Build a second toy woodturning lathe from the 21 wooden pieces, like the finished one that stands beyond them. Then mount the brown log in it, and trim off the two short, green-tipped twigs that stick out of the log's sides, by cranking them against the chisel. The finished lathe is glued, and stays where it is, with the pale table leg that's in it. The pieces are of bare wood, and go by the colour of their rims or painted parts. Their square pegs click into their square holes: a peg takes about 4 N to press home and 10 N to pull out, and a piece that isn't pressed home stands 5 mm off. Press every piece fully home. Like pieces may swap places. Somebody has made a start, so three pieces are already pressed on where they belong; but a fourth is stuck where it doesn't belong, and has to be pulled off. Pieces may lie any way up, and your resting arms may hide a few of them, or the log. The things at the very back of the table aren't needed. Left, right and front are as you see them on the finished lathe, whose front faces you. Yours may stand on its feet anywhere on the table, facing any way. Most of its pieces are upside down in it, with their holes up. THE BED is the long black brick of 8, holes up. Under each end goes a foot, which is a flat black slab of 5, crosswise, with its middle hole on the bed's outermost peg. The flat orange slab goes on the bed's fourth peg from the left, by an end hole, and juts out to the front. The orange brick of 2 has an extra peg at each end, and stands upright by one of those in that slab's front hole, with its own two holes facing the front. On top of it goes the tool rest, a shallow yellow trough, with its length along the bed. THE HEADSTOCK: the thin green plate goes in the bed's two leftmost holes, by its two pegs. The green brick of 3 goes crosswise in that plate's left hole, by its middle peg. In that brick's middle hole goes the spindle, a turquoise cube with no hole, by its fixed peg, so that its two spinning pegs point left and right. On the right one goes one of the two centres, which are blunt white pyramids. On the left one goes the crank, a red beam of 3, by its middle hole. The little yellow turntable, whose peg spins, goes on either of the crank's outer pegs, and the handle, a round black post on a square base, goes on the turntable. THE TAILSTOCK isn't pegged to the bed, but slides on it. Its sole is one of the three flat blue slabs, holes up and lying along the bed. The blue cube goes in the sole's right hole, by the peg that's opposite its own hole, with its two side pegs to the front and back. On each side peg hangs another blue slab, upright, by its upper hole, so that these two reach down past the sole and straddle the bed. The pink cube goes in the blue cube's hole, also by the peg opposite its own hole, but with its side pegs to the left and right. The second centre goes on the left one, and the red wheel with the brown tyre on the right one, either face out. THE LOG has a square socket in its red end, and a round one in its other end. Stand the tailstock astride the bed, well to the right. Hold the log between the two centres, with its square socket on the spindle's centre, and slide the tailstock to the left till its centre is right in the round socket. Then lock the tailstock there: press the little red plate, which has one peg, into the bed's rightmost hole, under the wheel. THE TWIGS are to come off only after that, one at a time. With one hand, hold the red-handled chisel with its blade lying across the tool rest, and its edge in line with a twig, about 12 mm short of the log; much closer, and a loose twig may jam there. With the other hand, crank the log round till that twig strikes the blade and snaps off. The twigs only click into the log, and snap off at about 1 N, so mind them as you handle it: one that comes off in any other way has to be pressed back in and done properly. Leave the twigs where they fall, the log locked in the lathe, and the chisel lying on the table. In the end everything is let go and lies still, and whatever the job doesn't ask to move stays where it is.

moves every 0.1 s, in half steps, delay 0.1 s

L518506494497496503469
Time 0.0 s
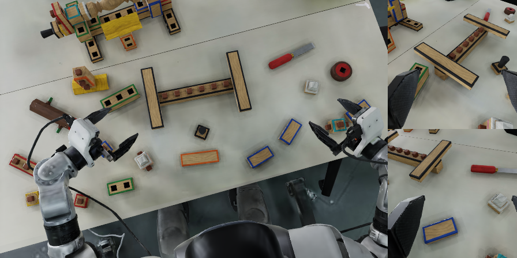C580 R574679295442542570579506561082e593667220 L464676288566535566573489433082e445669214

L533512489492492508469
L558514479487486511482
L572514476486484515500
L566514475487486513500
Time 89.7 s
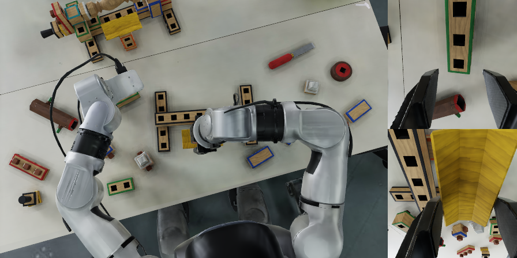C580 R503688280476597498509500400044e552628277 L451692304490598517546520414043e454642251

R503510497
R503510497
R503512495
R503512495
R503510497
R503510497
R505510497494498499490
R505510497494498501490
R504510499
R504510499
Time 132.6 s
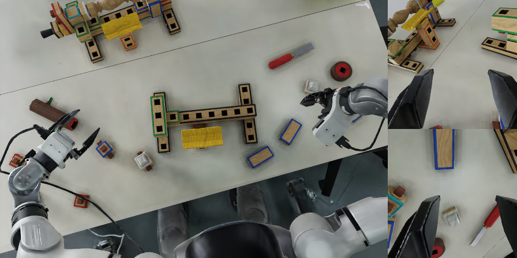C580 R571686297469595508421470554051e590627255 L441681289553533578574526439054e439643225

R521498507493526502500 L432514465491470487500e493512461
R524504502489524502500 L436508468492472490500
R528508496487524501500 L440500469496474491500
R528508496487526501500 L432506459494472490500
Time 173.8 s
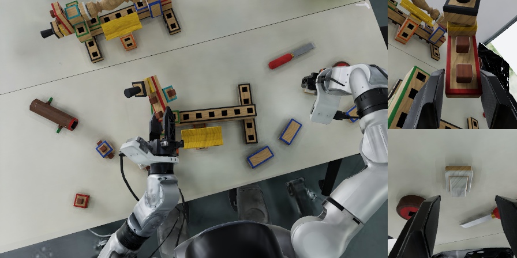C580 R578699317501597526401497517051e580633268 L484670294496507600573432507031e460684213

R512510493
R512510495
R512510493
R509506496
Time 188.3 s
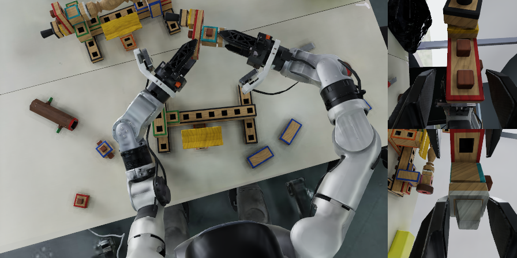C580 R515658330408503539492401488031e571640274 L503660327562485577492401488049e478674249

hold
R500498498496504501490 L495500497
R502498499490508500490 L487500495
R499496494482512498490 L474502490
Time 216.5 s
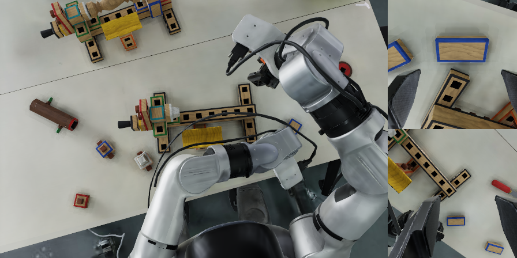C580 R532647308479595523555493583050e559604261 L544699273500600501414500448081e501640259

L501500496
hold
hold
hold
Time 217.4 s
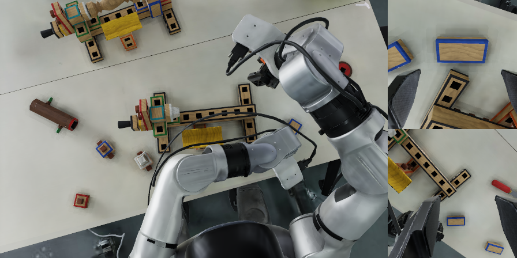C580 R532647308479595523555493583050e559604261 L543699272500600498415499447081e500642259

L501498504
L504492507
L502496499
L500504490
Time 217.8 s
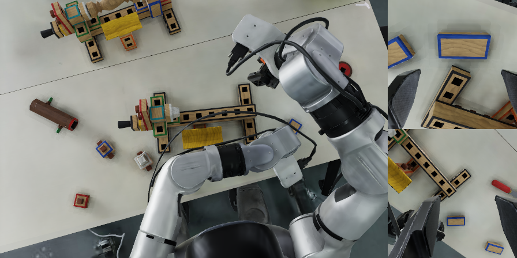C580 R532647308479595523555493583050e559604261 L544699274500600502415501448081e499647259

L498504491
L499502496
hold
hold
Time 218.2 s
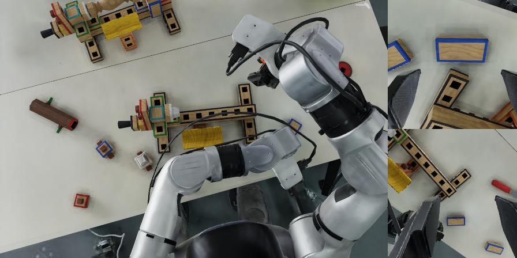C580 R532647308479595523555493583050e559604261 L544699273500600500415500447081e499648259

hold
hold
L499510498493500494500
L498520493489502487500
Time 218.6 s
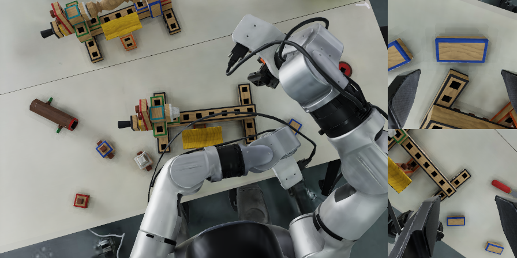C580 R532647308479595523555493583050e559604261 L543700273501600498416500447081e498649259

L498524493486504482500
L500524492486504480500e474508506
L504522491491504487500e487502503
L502524490495502495500
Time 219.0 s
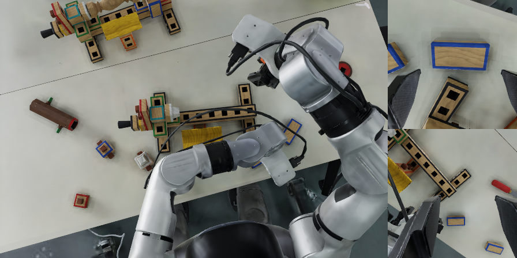C580 R532647308479595523555493583050e559604261 L543704273510599492415504447081e495652260

L503516495
L503516495
L503516495
L503516497
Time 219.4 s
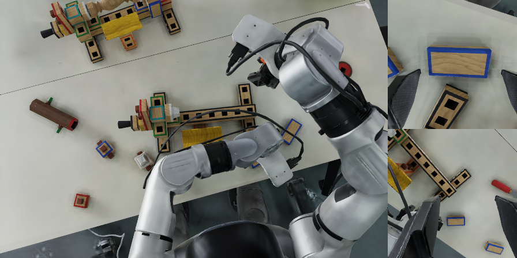C580 R532647308479595523555493583050e559604261 L543707272512599491416505447081e495653259

L503516497
L503516497
L502514499e508496500
L500512498e506492499
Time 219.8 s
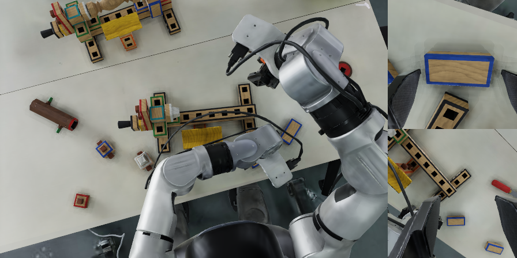C580 R532647308479595523555493583050e559604261 L543710272512599491416505447081e495654259

L501506496498502501460
L501504494498502500460
L500502498500502500460
L500502498500502500460
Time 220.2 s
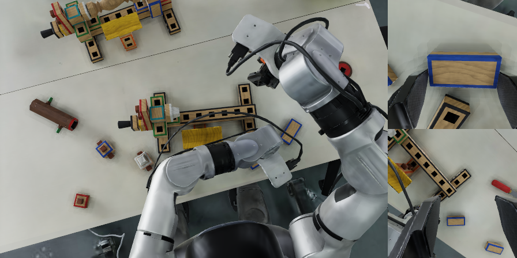C580 R532647308479595523555493583050e559604261 L543710271511599491415505447063e496653259

L500502498500500500460
L500502498500500500460
hold
hold
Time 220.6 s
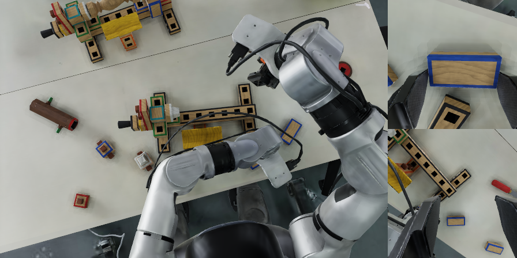C580 R532647308479595523555493583050e559604261 L543710271511599491415505448063e496653259

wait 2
L498492500
L494484499
L480460487
L469438476
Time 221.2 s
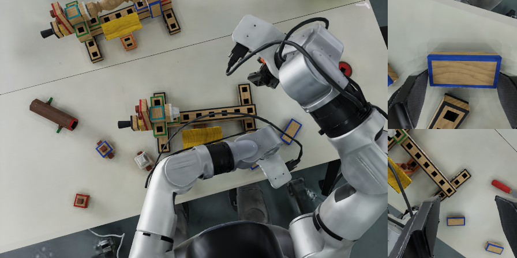C580 R532647308479595523555493583050e559604261 L542708271511599492415505448063e493651260

L453440464500498498490
L447452456499498498490
L442460459
L440462465500498498490e435466497
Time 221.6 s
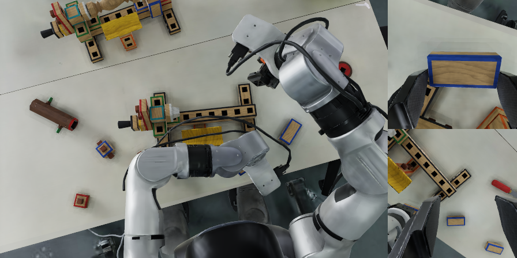C580 R532647308479595523555493583050e559604261 L532700266511599492416505445063e481646261

L435464472e432464492
L432468473500498500490
L429476477498498500490
L428476483
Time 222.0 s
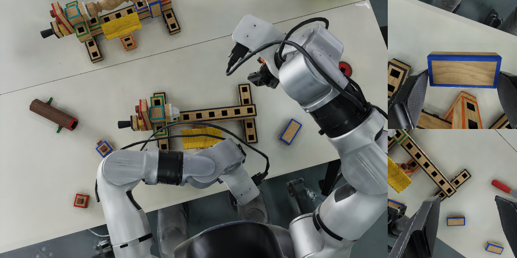C580 R532647308479595523555493583050e559604261 L520695262511599492418505443063e470641260

L430476485500498498490
L430478485
L427480489500500500490
L426482492500498500490
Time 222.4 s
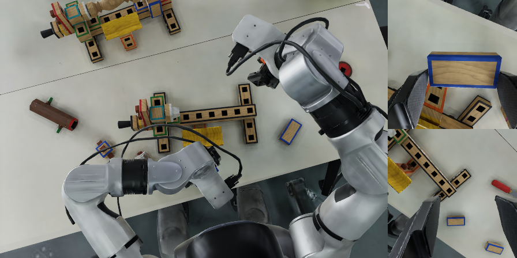C580 R532647308479595523555493583050e559604261 L504691260511599493420505440063e455637251

L425486494
L425488496500500498490e450478433
L426488499e460478435
L423492502498500500490
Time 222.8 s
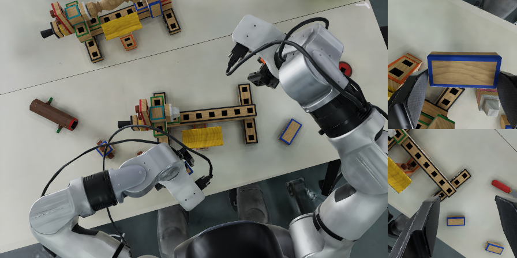C580 R532647308479595523555493583050e559604261 L490688260511599494422505438063e445635239

L423494504498498500490
L418496507
L417498511500498502490
L416500515
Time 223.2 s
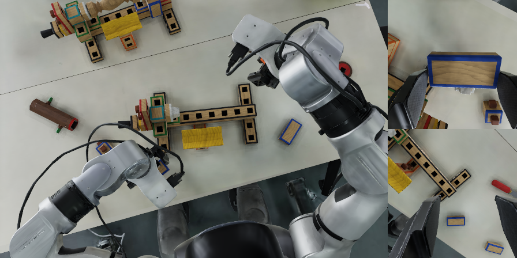C580 R532647308479595523555493583050e559604261 L478688261513599493423506436063e441633231

L416500517500498502490
L415502519500496500490
L415504521
L414504523501494502490
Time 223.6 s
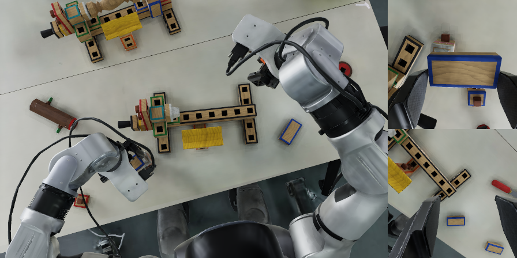C580 R532647308479595523555493583050e559604261 L464688264513599493424505435063e440634228

L415508527
L426512527
L434512525500496500490e512506538
L443508521e514504536
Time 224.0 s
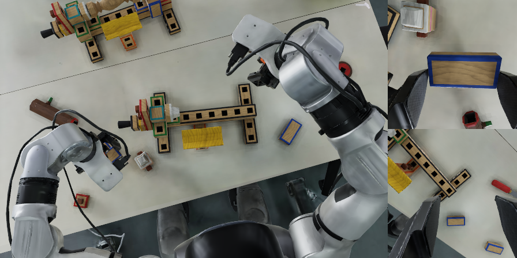C580 R532647308479595523555493583050e559604261 L451690268512599493425505434063e441636231

L461504509
L476512505
L486518505
L486520507
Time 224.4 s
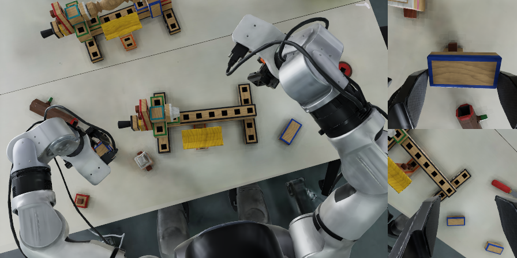C580 R532647308479595523555493583050e559604261 L446692271513599493425505434063e443637236

L486516507
L486512507
L486512505
L486512505
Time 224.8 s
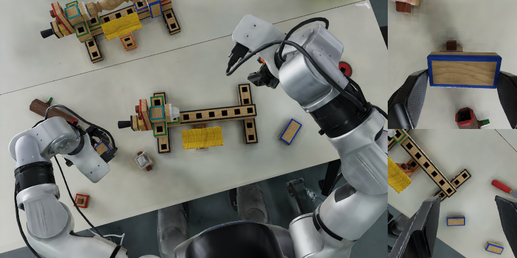C580 R532647308479595523555493583050e559604261 L444696272513599493425505434063e444640239

L486512505
L489506504
L490502500
L492498498
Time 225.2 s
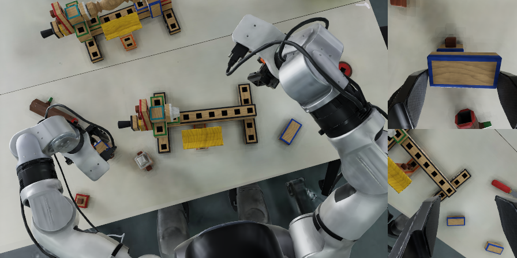C580 R532647308479595523555493583050e559604261 L443698273513599493425505434063e445641240

L494498499
L494498499
L494498499
L494498499
L496498499
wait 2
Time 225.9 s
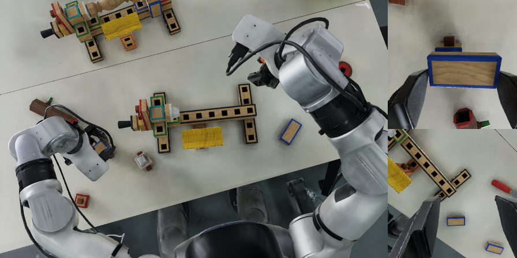C580 R532647308479595523555493583050e559604261 L443698272513599493426505433063e445641240

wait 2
L500504500500498500490
L500506500
L500508500
L500508498
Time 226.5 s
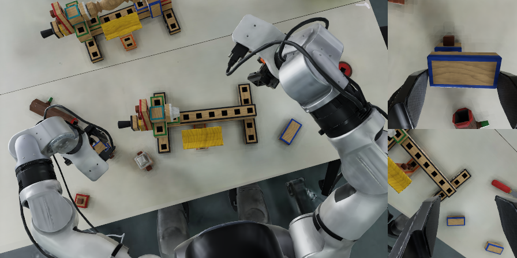C580 R532647308479595523555493583050e559604261 L443698272512599493426505432063e445641240

L500508500
L500508500
L498508500
L500508498
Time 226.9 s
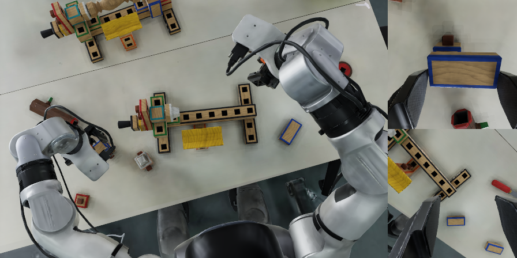C580 R532647308479595523555493583050e559604261 L442699272512599494427505432063e445642240

L502506499
L502506499
L500506498
L500504498
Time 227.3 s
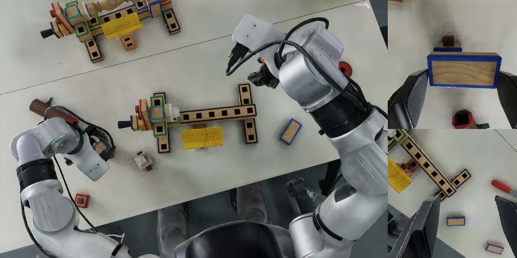C580 R532647308479595523555493583050e559604261 L443700272512599494427505432063e445642240

hold
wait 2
L500506498
L499510498
L500512498
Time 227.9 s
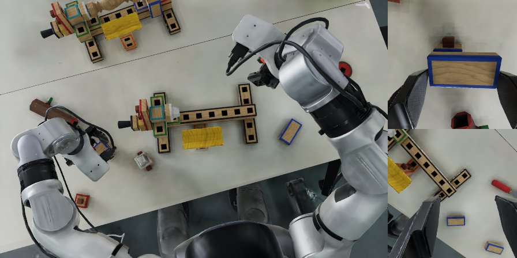C580 R532647308479595523555493583050e559604261 L443700272512599493426504432063e445642240

L499512498
L499516496
L499516496
L501512496
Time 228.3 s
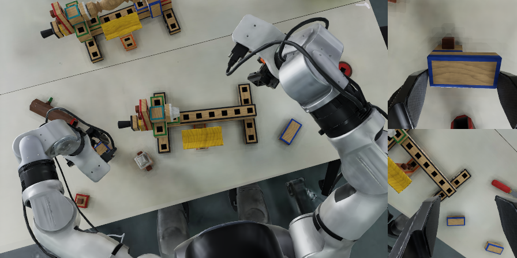C580 R532647308479595523555493583050e559604261 L443702272513599494426505433063e445643240

L501510496
L501510496
L501510496
L501510496
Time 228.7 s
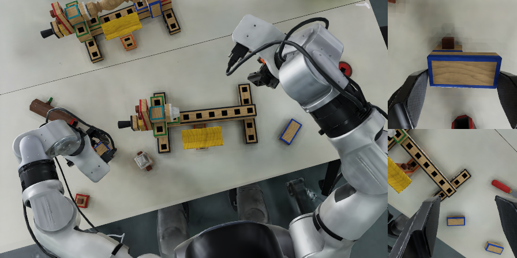C580 R532647308479595523555493583050e559604261 L443702272513599494426506433063e445643240

L501510496
L501510496
L501510496
L501510496496498501490
L501508496493498502490
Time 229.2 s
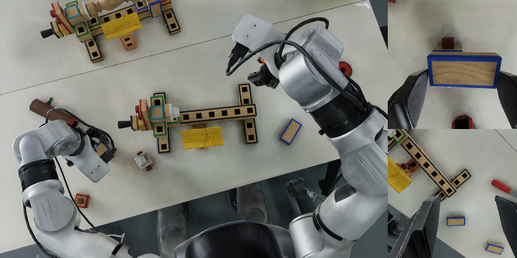C580 R532647308479595523555493583050e559604261 L443702272513599494426506433063e445643240

L501510494493498502490
L499510494494498501490
L499506496
L499500496498498500490
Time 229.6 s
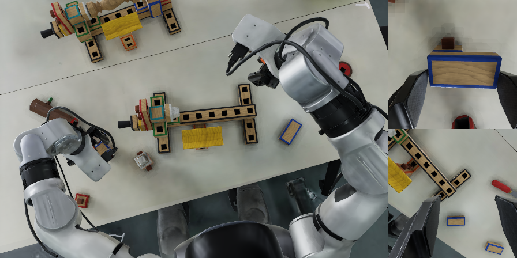C580 R532647308479595523555493583050e559604261 L443702272512599493426504433063e445643241

L499498498
L500494498
L500494500
L500496500
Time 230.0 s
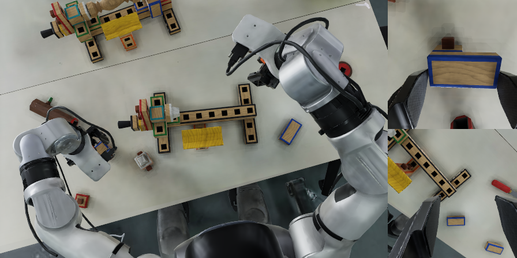C580 R532647308479595523555493583050e559604261 L443702272512599492426504432063e445643241

L500496502
L499496504
L500496502
L500496502
L501496502
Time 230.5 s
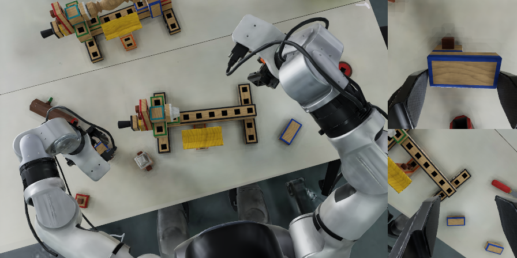C580 R532647308479595523555493583050e559604261 L443702272512599492427504432063e445643241

hold
hold
hold
hold
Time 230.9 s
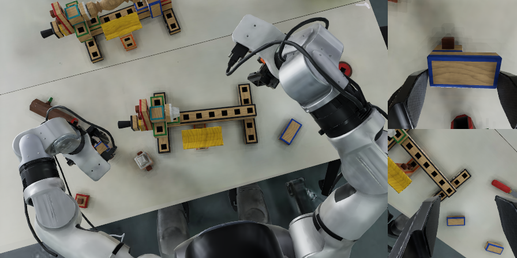C580 R532647308479595523555493583050e559604261 L443701272512599492427504432063e445643241

L500502500
L500504498
L500504498500502500519
L500504498500502502519
L499504498498500501516
hold
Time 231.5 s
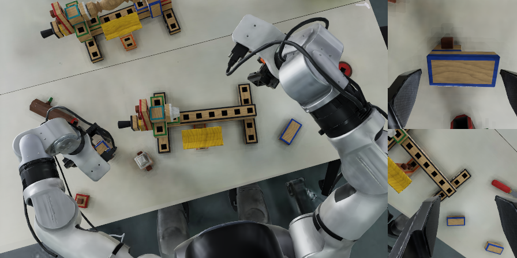C580 R532647308479595523555493583050e559604261 L443702272512599492426504432081e445643241

hold
L504502499
L504504499
L502488499
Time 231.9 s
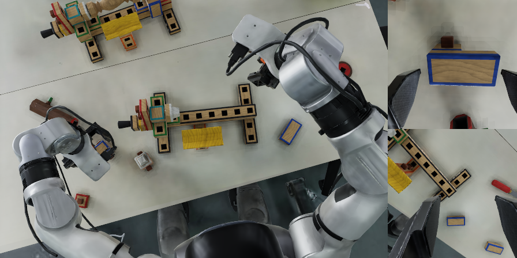C580 R532647308479595523555493583050e559604261 L443702272512599492427504432081e445642241

L498472500
L510438500502502500500
L521416499503504503500
L560418490505510505500
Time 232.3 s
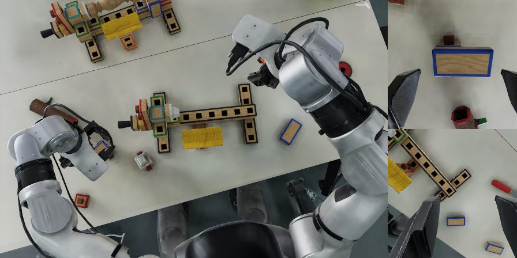C580 R532647308479595523555493583050e559604261 L443692272510599493426503433081e444638238

L594432484504516509500
L604464480504516511500
L597488482504514509500
L577500486504512509500
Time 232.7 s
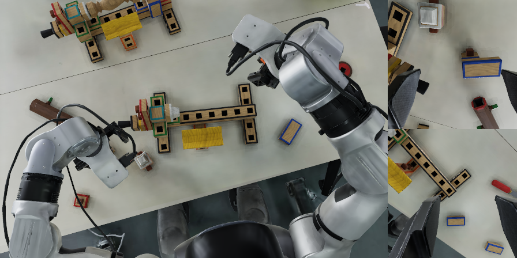C580 R532647308479595523555493583050e559604261 L459684269505600495420501440081e442630232

L553498494506508508500e507478504
L537510501507506506469e508484508
L523528497503504505469
L517536496501502504482
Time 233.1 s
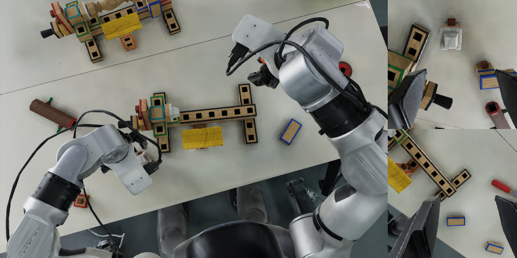C580 R532647308479595523555493583050e559604261 L467685268502600497417500444053e443628232

L512526501
L510520502
L510516502503504503500
L508516502
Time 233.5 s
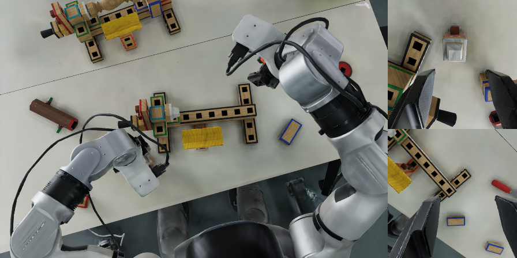C580 R532647308479595523555493583050e559604261 L469689267501600498417499444051e443629234

L508516502
L508514502
L507512504
L505506503
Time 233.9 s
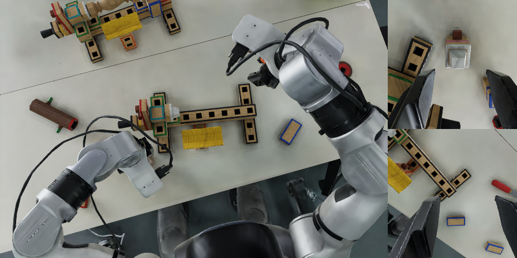C580 R532647308479595523555493583050e559604261 L471691267500600498417499444051e444629235

L501502504
hold
hold
hold
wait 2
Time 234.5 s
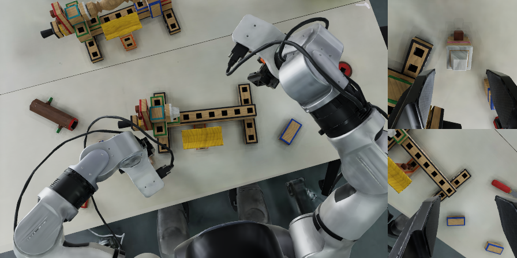C580 R532647308479595523555493583050e559604261 L471692267500600498417499444051e444630235

hold
hold
hold
hold
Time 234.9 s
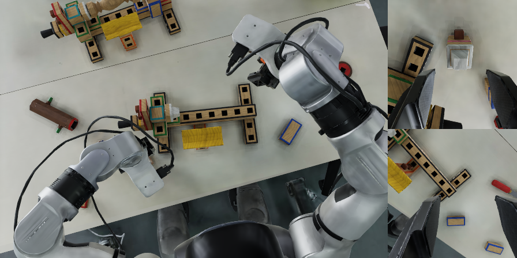C580 R532647308479595523555493583050e559604261 L471692268500600499417499445051e444630235

hold
L502516500
L502530500
L500526502
L496522501
L498522500
